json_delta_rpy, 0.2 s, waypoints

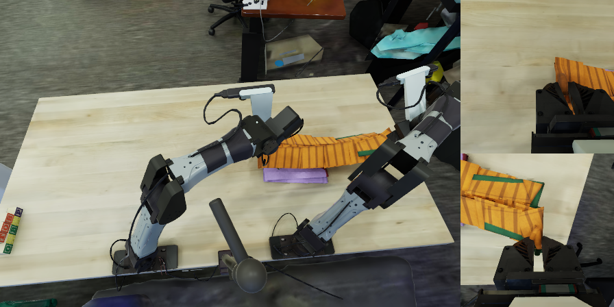R 257 -573 175, 25 -13 -96, 19 -96 18, 12. L 340 -140 168, 67 -4 -74, -1 -100 4, 12. Camera -112 -20 851, 48 -3 -87, -8 -100 -1

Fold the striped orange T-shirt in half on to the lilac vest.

{"right": {"position": {"x": -5.7, "y": -31.8, "z": -11.8}, "rotation": {"roll": 0.8, "pitch": -0.9, "yaw": -1.4}, "grip": 0.00}, "left": {"position": {"x": 12.2, "y": -37.3, "z": -6.6}, "rotation": {"roll": -0.8, "pitch": -2.0, "yaw": -0.1}, "grip": 0.00}}
